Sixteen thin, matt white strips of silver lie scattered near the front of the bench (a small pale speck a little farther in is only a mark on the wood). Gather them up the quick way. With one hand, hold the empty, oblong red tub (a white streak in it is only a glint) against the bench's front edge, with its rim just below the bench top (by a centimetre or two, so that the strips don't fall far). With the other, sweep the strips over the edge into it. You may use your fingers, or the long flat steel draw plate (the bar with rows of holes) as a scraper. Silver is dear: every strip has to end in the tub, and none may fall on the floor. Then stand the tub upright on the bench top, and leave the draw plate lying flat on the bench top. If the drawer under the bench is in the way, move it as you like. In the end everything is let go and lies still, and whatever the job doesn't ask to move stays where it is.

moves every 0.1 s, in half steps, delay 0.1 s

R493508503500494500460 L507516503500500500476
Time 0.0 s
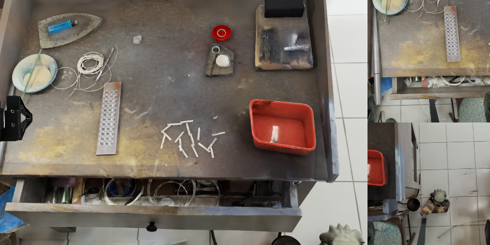C564 R584638311503588547600499496098 L408640321503587549600498496098

R487514504500488498460 L513532509502500500476
R478526508502478498472 L522552514504498501488
R467528510505470497491 L530558512506496501500
R462526507507466497495 L531560510506494501500
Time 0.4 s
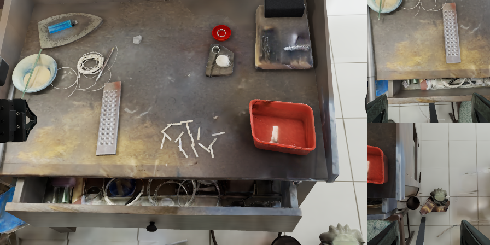C564 R583642313501589546600499500053 L410648324504588548600498495075

R460522506509464498500 L529562510506494501500
R460522506509462498500 L526564511506492501500
R458526506509462498500 L528566512506492501500
R467514504507470497500 L517540507506492501500
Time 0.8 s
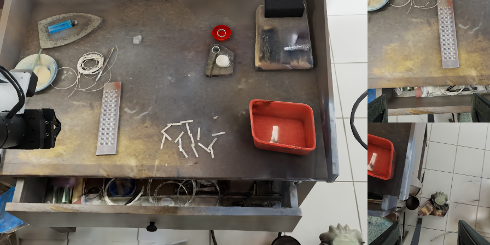C564 R578649314493588546598498518050 L416663327504587550600499495075

R467514502507470497500 L517540507506492501500
R466516506509468498500 L520544514510492500500
R462524507509464498500 L528562514506494499500
R469514504508472500500 L517542505504494501500
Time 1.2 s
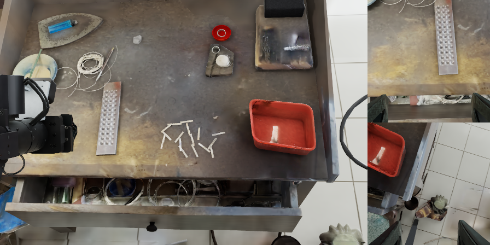C564 R574654316488588546595496531050 L420672329503586552600499496075

R469514504508470500500 L518544510504494501500
R464516505508468500500 L523552519506494501500
R460524506509464498500 L529572518504494501500
R467514504508472500500 L517556509500494502500
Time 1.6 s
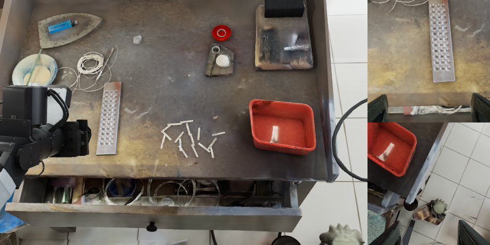C564 R570658317483588545590495544050 L425681332503584555600499496075

R469516504506470499500 L515556509500492502500
R466518508508468500500 L521556518504492501500
R460526508508464500500 L529574518504494503500
R469520504504472499500 L517556507500494502500
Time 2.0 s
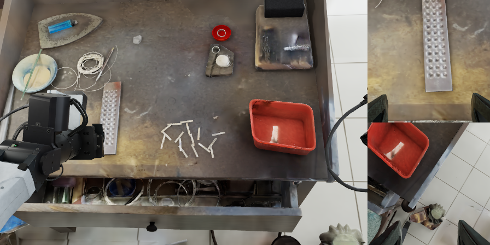C564 R567662318478587545584493554050 L428690334502583556600499497075

R462528507504466499500 L513552507500494502500
R455540512506458499500 L517548516504494501500
R445556512504448499500 L517542509
R443560511502444498500 L506530499498494502500
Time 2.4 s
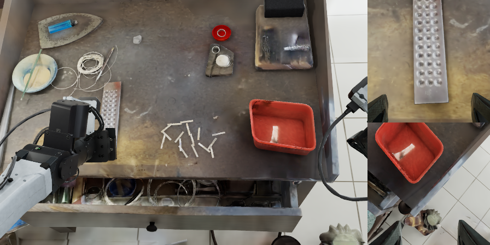C564 R562667319473586543574491567050 L431699336501583556600500498075

R440556513504444499500 L500506502502494502500
R441556511507444497500 L501498506504496501500
R443554509506444499500 L501498504
R447550508506448499500 L501500504
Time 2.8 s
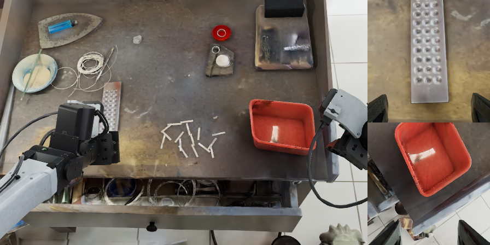C564 R554677322464586535554489583050 L432701336500584555600500499075

R458536506506458501500
R463530503504464501500
R467524504506468501500
R467524504504470501500
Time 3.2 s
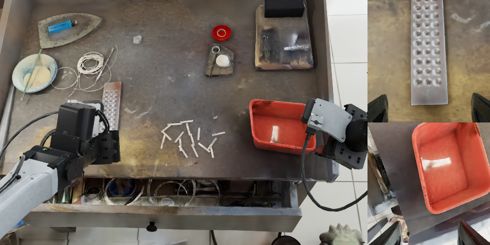C564 R549683323459587529537487592050 L432701336500583556600500500075

R471520501504474501500
R475518501504478503500
R479510502504482503500
R480512500502484502500
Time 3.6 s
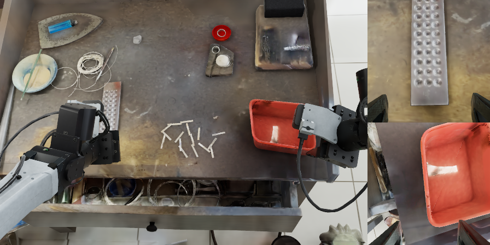C564 R546686324457587525527485595050 L432701336499583556600500500075

R477514502502484502500
R477514504503484505500
R481510502503486505500
R484506499501488504500
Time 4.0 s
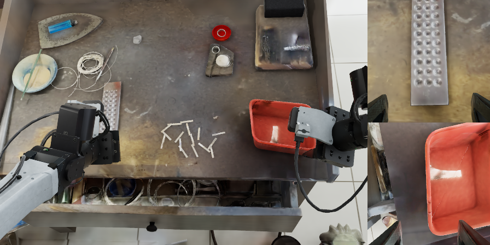C564 R544688325456587523521485597050 L432701336499583556600500500075

R486502497501492504500
R488502498501494504500
R488500500501494504500
R488500498501494504500
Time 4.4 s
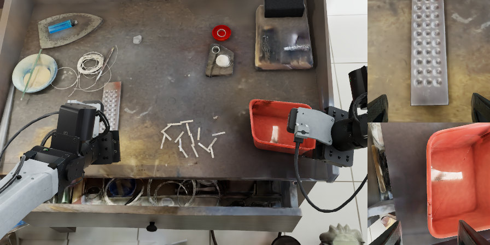C564 R544689325456587523519484597050 L432701336499583556600500500075

R490502498
R494502499
R496502499
hold
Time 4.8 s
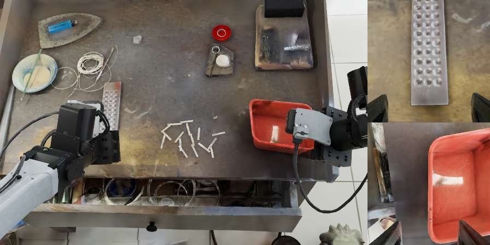C564 R543689325454586522517484597050 L432701336499583556600500500075

hold
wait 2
R493510507 L501512506
R486522511 L503522515
R475542515496498499500 L502542523
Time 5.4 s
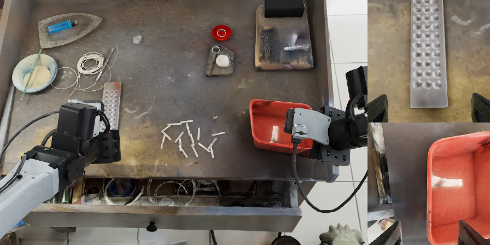C564 R542689326453585523516483597050 L432702338500582557600500500075

R473552515 L501548525
R477546512 L498542520
R484540507496506497500 L495530513
R488532508498506498500 L495518513
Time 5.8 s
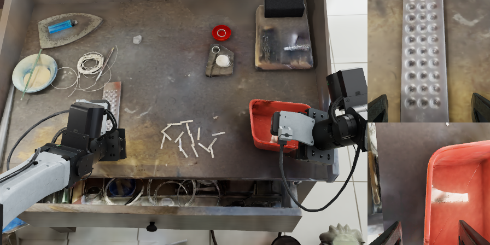C564 R536697328452585521513483598050 L433709341499583556600500500075

R493532505496506497500 L496514511
R495530505494506497500 L496512511
R497526504497506495500 L496508511
R499518504497506495500 L494504511
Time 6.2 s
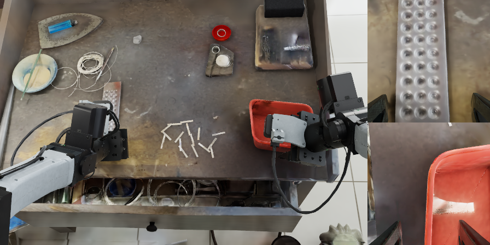C564 R534701329451585521513484598050 L433712342499583556600501500075

R501516504497506495500 L494500511
R501516506499506496500 L496498511
R500518508499506496500 L496498509
R501518504497506495500 L496498509
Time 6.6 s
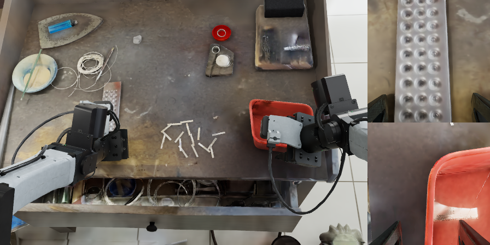C564 R532704330451585521513484598050 L433713343499583556600501500075

R504514503497506495500 L496498509
R506508503499506496500 L497498507
R507504503499506496500 L497498507
R508504502499506496500 L497498507
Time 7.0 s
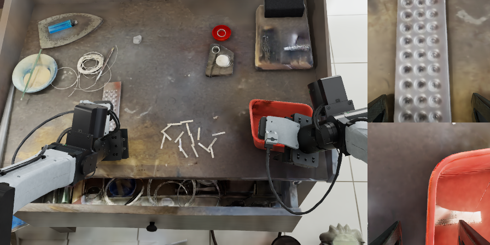C564 R532705330452585520513484598050 L433713343499583556600501500075

R508504502498506498500 L497498507
R508504502498506498500 L497498507
R506502503 L497498506
R506500503 L499498504
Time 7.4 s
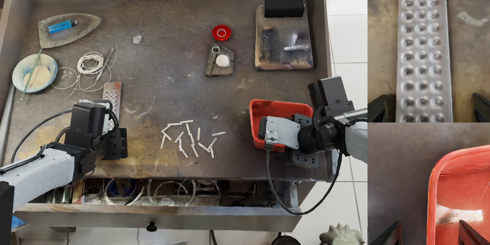C564 R532706330452586520514485598050 L433713344500583556600500500075

R504500503
hold
hold
hold
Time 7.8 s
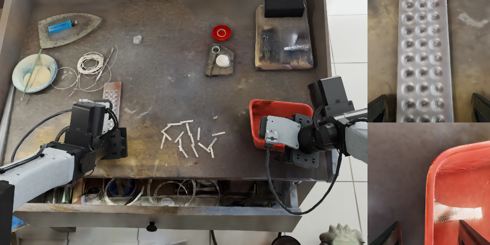C564 R532706330453586521515485598050 L433713344500583556600500500075

R502498502500500500460 L500498502500498500460
R500498502500500500460 L500498500500498500460
R500498500500500500470 L500498500500498500460
R500500500500500500489 L502498500500500500460
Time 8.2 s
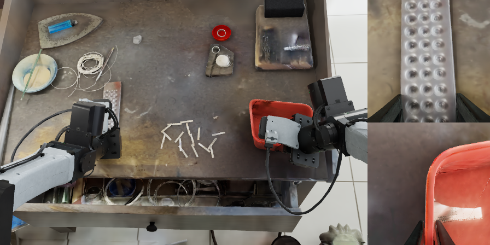C564 R532706330453586521516485598005 L432713344499583556600501500048

L502498500500500500460
L502498500500500500460
hold
R498490498 L500492498
R496482497 L499488496498500500490
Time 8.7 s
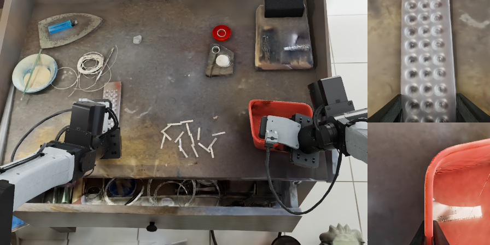C564 R532706330453586521516485598005 L432713344499583556600501500048

R495460493 L506478491500498502490
R492438488 L516468489
R480432476 L539468479506496503490
R467428473512496502496 L562470473509498504490
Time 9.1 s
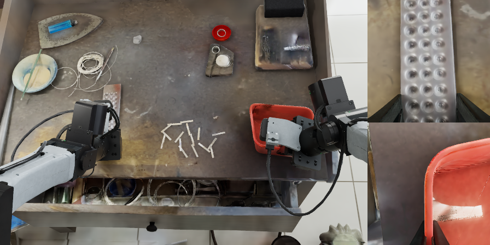C564 R533705326455588516516490598005 L433713341497585552600503501048

R456434463515494505496 L579474472511500504490
R453446446513494505496 L581478471509500504490
R464460454511498504496 L555478480510496502490
R464466452509498506496 L547484489510496500490
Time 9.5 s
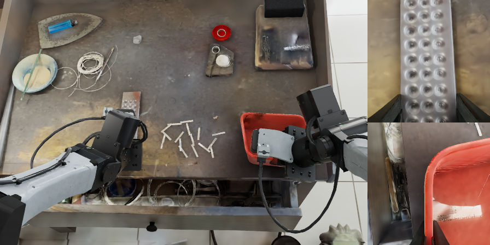C564 R527700318455588515512489599005 L445713335496586551600507496048

R461468450511500506496 L548488493512498500490
R466466463513498507496 L539488497512498500490
R461464460513498507496 L530496504510498500490
R460466456513500507496 L521504506508498500490
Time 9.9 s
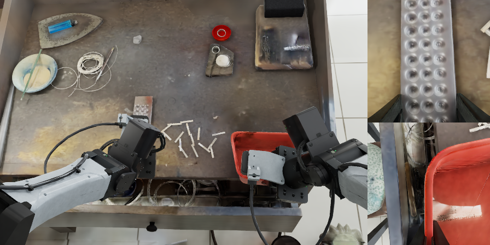C564 R522700308455588514510489599005 L452713332495585553600508495048

R466468463511500506496 L517506507506498499490
R463468460511500508496 L518508503
R460468456511500506496 L518512500
R466470463511500506496 L517512497
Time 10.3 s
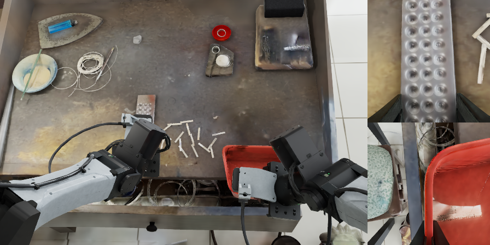C564 R517699299456589514508489599005 L454713333495583555600508497048

R465468461511500508496 L519512496
R462470456511502508496 L524512494
R466472465511502508496 L524512492
R463470462509502508496 L526512491
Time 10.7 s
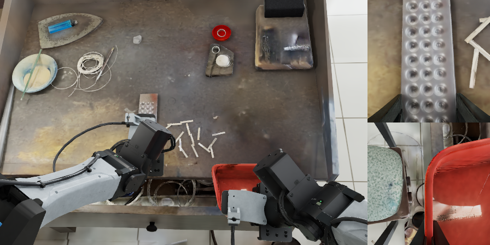C564 R512699289455589512505488599005 L456713334494582556600508498048

R462472456511502508496 L527512489
R466472465511502508496 L524510490
R464478463508504510496 L527512489494502499490
R459482459509506508496 L529512489494504499490
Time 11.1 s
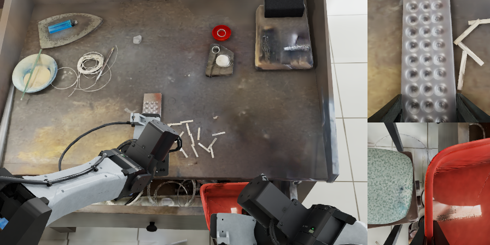C564 R507699280455589511502488599005 L458713334494582557600509499048

R468482467509504508496 L527510489496504499490
R467496469508506510496 L527512487496504499490
R463510470510508510496 L529510487496504499490
R467512469509506508496 L529510487496504499490
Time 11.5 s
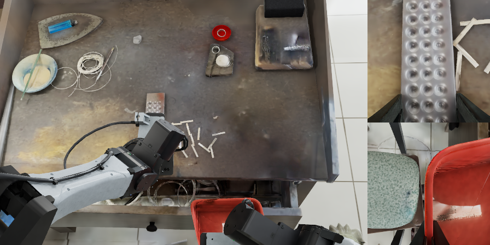C564 R502701272454588512501487599005 L461713334493582556600509499048

R474534475506508503496 L531510488496506499490
R477550483506510503496 L533510488496506499490
R483538493506508503496 L527510489496506497490
R492544500506508501496 L529510487496504497490
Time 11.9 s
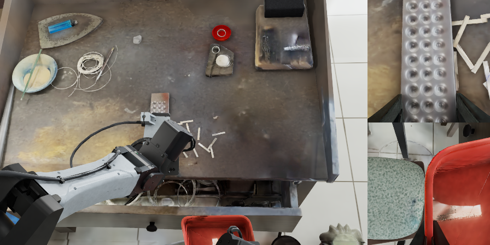C564 R498710265454588512501488599005 L464713334493582556600510499048

R488550512507506503496 L533510488496504497490
R489558516507504503496 L539510487496504497490
R497562516506502499496 L539510487496506499490
R499540528506502501496 L537510489496504499490
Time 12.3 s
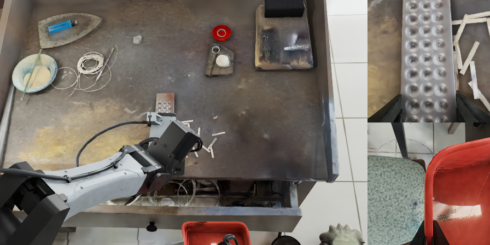C564 R497722265453588513503487599005 L467713333493583556600510499048

R494520540507502503496 L537510489
R494500552507500505496 L537510489
R491490555507498505496 L537510489
R487486557507496505496 L537510487
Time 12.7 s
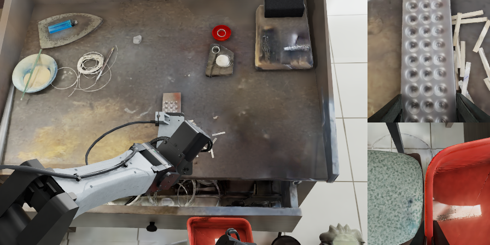C564 R498726270455588514505487599005 L471713333492583556599510499048

R480480561509496508496 L537510489
R477474575511500508496 L537510489
R475470587515502509496 L537510489
R476470591517502507496 L537510489
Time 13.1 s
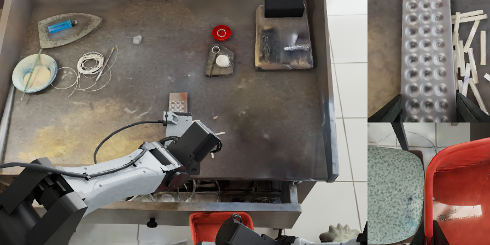C564 R499728274455589509502492600005 L475713333492583556599510499048

R476470591517502507496 L537510487
R475470587517502507496 L537510489
R475470585517502509496 L537508489
R475468579515502509496 L534504490
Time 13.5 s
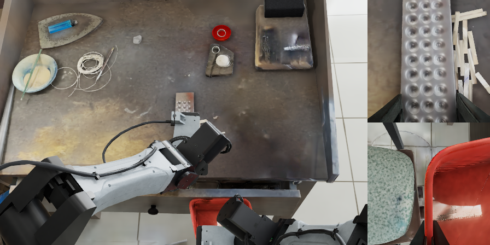C564 R500728282455589509502491600005 L480713333492583556599510499048

R475468575515502509496 L531502490500504498490
R474468568515502509496 L524494490502506498490
R475468564515502509496 L518486491504508499490
R474468558515502509496 L511468494502512498490
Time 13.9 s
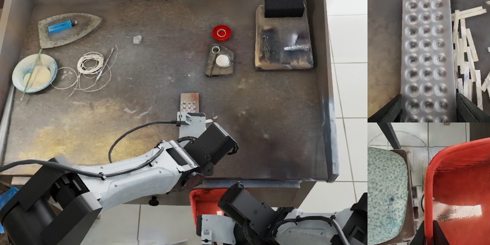C564 R500728287455589509503491600005 L482713333493583555599510498048

R474468552515502509496 L507450495502516498490
R474468548515502509496 L507434503504526499490
R475468544515502509496 L514418513505534493490
R473468544515502509496 L519422528508544491490
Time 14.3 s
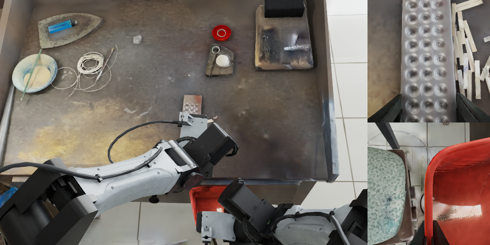C564 R500728288455589509502491600005 L482711331495585553599512490048

R475468544515502509496 L516428544512548492490
R476468542515502509496 L514440552514552492490
R479472537513502507496 L513450547513556496490
R484478528511502506496 L514454541511560496490
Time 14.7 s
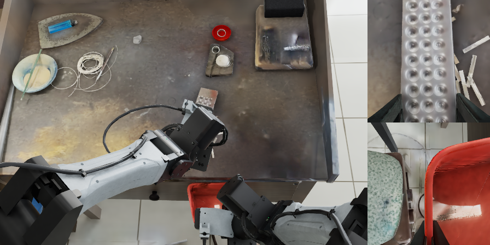C564 R498727290454588511503489599005 L484708336509586550594509468048

R493486517507502503496 L517458540511562496490
R495486517508502502496 L521460541509562496490
R495488517508502502496 L526462544509562494490
R493488517508502502496 L533462549510564492490
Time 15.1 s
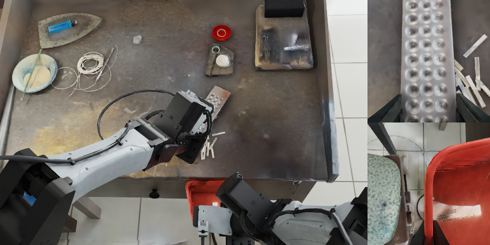C564 R498726291453588511503489599005 L483709341522587543581508441048

R493486517508502502496 L537462550510564492490
R495488517508502502496 L535464550510564492490
R495488517508502502496 L536466546508566489490
R493488517508502502496 L537468542506566489490
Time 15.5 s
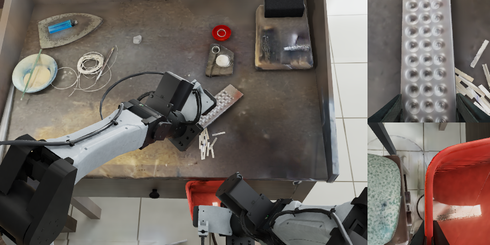C564 R498726291453588511503489599005 L484709347531588536565508424048

R493486517508502502496 L537470540506568489490
R495488517508502502496 L537474538506568489490
R495488517508502502496 L538476536505568487490
R495488517508502502496 L536476534505568487490
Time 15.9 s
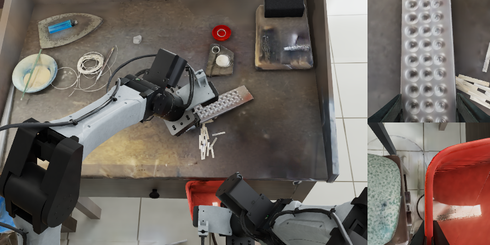C564 R497726291453588511503489599005 L485709354538590523542505410048

R495488517508502502496 L535478531505568485490
R493488517508502502496 L534478533505568485490
R495488517508502502496 L534480533505568485490
R495488517508502502496 L537484538510558482490
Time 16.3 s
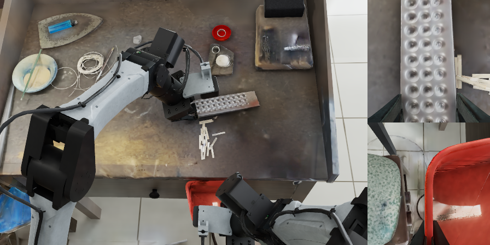C564 R497726291453588511503489599005 L486709359542591506515500401048

R495488517508502502496 L537488538514546480490
R495488517508502502496 L535486529512534480490
R495488517508502502496 L529490518510522482490
R495488517508502502496 L524492511507514483490
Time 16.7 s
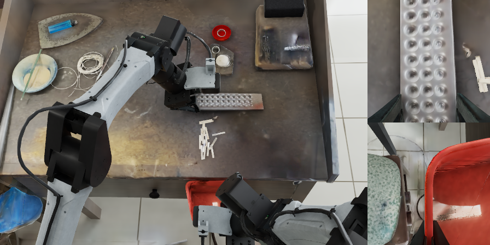C564 R497726291453588511503489599005 L488711365545589500496502400048

R495488517508502502496 L523494509505510485490
R495488517508502502496 L521498508503508484490
R495488517508502502496 L521498508503506486490
R495488517508502502496 L518500503502506488490
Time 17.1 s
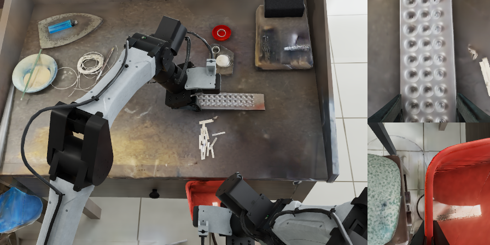C564 R497726291453588511503489599005 L489713366547588500493504400048

R495488517508502502496 L514502501502504490490
R495488517508502502496 L513502498500504490490
R495488517508502502496 L513504498500504490490
R495488517508502502496 L511504496500504492490
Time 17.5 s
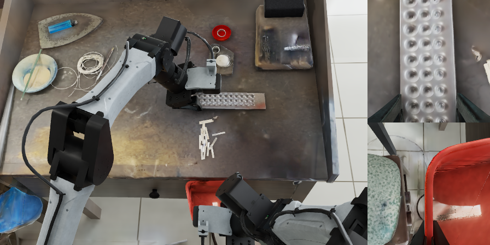C564 R497726291453588511503489599005 L490713367548588501492505400048

R495488517508502502496 L511504496500504492490
R495488517508502502496 L511504496498504491490
R495488517508502502496 L511504494498504491490
R495488517508502502496 L509504494498504491490
R495488517508502502496 L508504491497504493490
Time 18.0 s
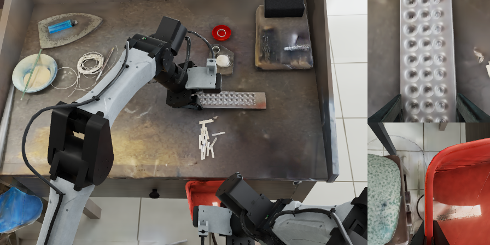C564 R497726291453588511503489599005 L490713367549587501492506400048

R495488517508502502496 L506504491
R495488517508502502496 L501504494
R495488517508502502496 L499504494
R495488517508502502496 L501504494
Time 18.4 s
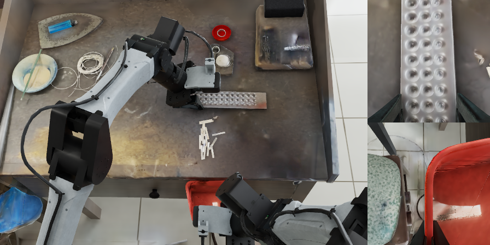C564 R497726291453587511503489599005 L491713367552586501492506401048

R495488517508502502496 L499504494
R495488517508502502496 L499504494
R495488517508502502496 L499504494
R495488517508502502496 L499504496
R495488517508502502496 L499504496
R495488517508502502496 L501504496
R495488517508502502496 L499504496
R495488515508502502496 L499504496
R495488515508502502496 L501504496
R495488517508502502496 L501504496
R495488517508502502496
R495488517508502502496
R495488517508502502496
R495488517508502502496
R495488517508502502496
R495488517508502502496
R495488515508502502496
R495488515508502502496
R495488517508502502496
R495488517508502502496 L500502498502498502490
R495488517508502502496 L501504494
R495488515508502502496 L500504490501494504490
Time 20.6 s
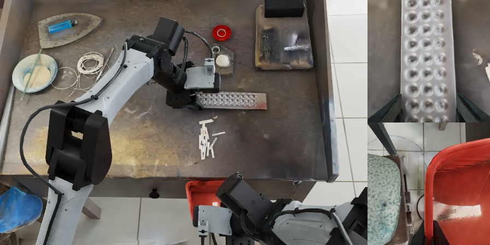C564 R497726291453587511503489599005 L491713367552585501491506401048

R495488517508502502496 L499506485499492504490
R495488515508502502496 L500508482499492506490
R495488515508502502496 L500508480497492506490
R495488515508502502496 L498508479497494506490
